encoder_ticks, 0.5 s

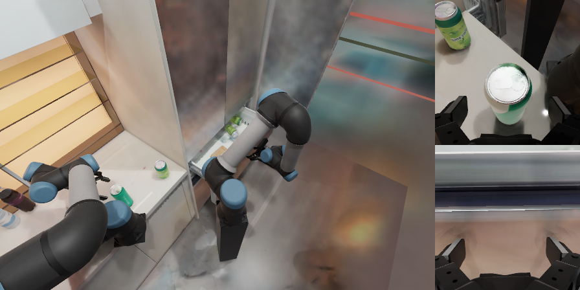R joints -248 -42 125 -150 -44 239, 435 -492 193, 56 52 -64, 68 -73 1, 85. L joints -153 -119 144 -94 -125 124, 156 322 474, 1 -65 -76, -100 0 -1, 85. Camera -386 -110 1381, 61 -11 -78, -18 -98 0
-768,1565,3473,339,1546,4772,85,309,693,3684,979,625,3457,85

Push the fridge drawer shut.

-720,1578,3477,278,1564,4837,85,309,693,3684,979,625,3457,85
